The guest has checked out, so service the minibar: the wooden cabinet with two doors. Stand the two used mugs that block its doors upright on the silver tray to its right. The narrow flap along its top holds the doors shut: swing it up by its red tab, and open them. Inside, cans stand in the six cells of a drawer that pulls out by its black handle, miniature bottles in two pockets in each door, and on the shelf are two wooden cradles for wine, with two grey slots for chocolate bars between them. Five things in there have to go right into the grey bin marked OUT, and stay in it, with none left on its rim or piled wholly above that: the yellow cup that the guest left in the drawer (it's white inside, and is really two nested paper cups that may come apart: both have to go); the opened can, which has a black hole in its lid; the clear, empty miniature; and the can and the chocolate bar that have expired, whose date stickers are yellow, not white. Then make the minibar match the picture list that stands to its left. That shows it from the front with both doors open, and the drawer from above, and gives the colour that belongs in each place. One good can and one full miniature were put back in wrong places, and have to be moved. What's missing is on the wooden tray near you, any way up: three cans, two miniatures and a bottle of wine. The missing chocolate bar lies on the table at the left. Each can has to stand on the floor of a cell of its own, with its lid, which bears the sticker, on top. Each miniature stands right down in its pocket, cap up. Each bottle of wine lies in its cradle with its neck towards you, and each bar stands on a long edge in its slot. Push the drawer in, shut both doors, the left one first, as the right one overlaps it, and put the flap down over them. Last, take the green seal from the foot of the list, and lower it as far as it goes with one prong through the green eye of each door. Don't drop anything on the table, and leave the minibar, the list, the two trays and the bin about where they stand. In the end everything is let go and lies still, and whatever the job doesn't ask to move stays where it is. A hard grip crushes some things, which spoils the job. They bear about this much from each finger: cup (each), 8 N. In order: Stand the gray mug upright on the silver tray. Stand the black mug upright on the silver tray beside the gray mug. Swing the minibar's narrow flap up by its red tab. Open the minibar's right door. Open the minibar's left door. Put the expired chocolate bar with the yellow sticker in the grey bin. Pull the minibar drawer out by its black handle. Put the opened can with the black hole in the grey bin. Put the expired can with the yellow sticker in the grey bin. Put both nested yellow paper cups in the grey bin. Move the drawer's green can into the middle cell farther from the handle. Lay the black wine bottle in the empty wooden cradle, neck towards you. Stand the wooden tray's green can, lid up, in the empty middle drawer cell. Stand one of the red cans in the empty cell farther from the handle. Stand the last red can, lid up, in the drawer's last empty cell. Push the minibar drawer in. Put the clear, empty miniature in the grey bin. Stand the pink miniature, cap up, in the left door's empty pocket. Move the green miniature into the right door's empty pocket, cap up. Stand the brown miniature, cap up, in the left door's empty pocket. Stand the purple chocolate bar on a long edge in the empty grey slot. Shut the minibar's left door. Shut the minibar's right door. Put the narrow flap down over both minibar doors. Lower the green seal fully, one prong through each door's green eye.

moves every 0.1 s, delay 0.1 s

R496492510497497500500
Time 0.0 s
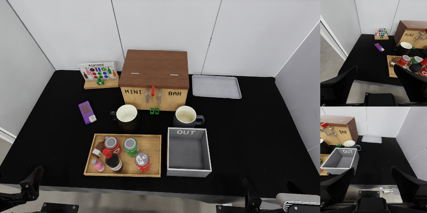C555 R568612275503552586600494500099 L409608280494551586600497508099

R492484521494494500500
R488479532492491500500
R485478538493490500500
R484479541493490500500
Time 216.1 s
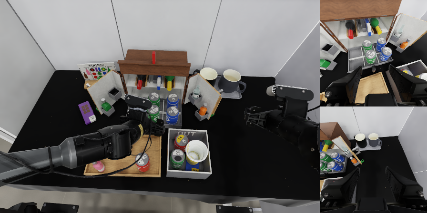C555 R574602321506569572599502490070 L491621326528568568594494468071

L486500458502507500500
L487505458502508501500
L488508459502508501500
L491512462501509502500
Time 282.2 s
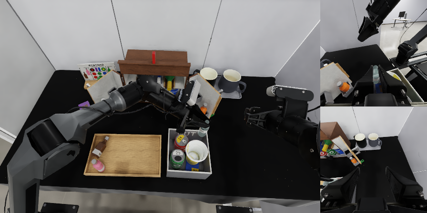C555 R574602321506569572599502489070 L538610316587539469467499406012

L501523501
L502527502
L502528504
L502527504
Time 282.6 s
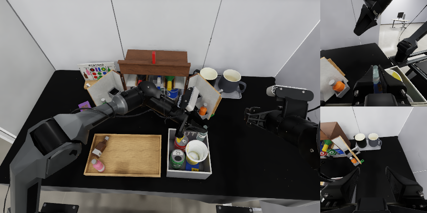C555 R574602321506569572599502489070 L537616315586538467466497406012

L501518504
L501516503
L501514504
L501515504
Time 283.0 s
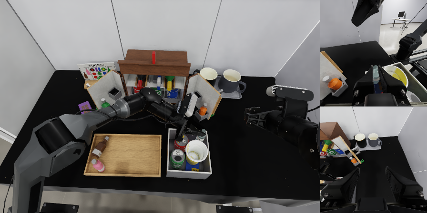C555 R574602321506569572599502489070 L538623315587538468466498406012

L501513504
L500511504
L500510504
L500510504
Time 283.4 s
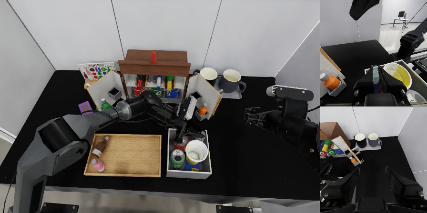C555 R574602321506569572599502489070 L538627315587538468466498406012

L500511504
L500511504
L500508503
L500505504
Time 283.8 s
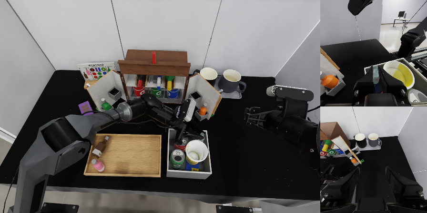C555 R574602321506569572599502489070 L538630315587538468466498406012

L500503504
L500502503
L500502503
L500502503
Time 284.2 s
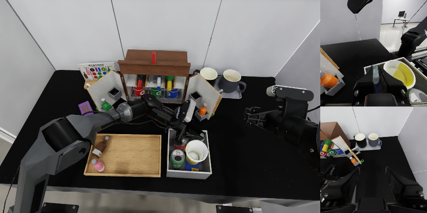C555 R574602321506569572599502489070 L538630315587538468467498406012

L499501503
L499501502
hold
hold
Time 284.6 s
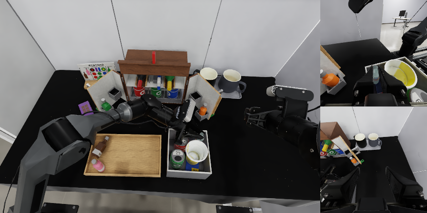C555 R574602321506569572599502489070 L538631316587539469467499405012

hold
hold
L500500500500501500514
hold
L500500500500500500496
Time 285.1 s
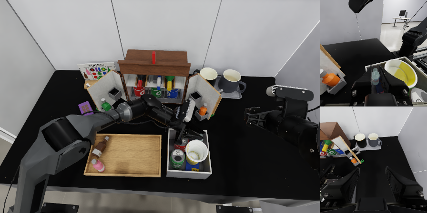C555 R574602321506569572599502489070 L538631316587539470467499405020

L500500499500501500492
L500500499500501500494
hold
hold
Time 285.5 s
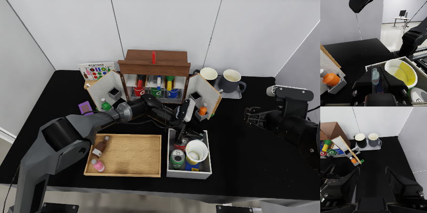C555 R574602321507569572599502489070 L538631316587539470468499405014

hold
hold
hold
L500500499500500500509
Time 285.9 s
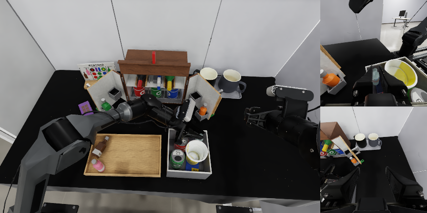C555 R574602321507569572599502489070 L538631316587538469467499406014

L500500500500500500509
L500501500500500500505
hold
hold
